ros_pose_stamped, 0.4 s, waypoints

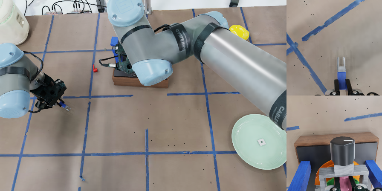R 605 18 194, 28 -1 -96, 10 100 2, 16. L 510 340 46, -3 -8 -100, -84 54 -1, 13. Camera 177 -28 802, 42 4 -91, -1 -100 -5
right_pose: {position: {x: 0.6054, y: 0.0182, z: 0.1936}, orientation: {x: 0.049, y: 0.989, z: 0.002, w: 0.140}}
right_gripper: {position: 0.0165}
left_pose: {position: {x: 0.5099, y: 0.3403, z: 0.0462}, orientation: {x: 0.479, y: -0.877, z: 0.025, w: 0.032}}
left_gripper: {position: 0.0129}

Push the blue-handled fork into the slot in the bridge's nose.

right_pose: {position: {x: 0.6053, y: 0.0182, z: 0.1936}, orientation: {x: 0.049, y: 0.989, z: 0.002, w: 0.140}}
right_gripper: {position: 0.0050}
left_pose: {position: {x: 0.5465, y: 0.1986, z: 0.1570}, orientation: {x: 0.486, y: -0.831, z: 0.236, w: -0.132}}
left_gripper: {position: 0.0025}
